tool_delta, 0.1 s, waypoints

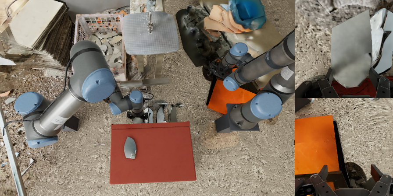R 486 1029 554, 0 100 0, -87 0 49, 87. L -52 1186 288, 0 98 -21, 100 -1 -6, 72. Camera 656, 1 93 36, 100 -1 0

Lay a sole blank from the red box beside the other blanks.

R500500500500500500501 L498483523501496500460
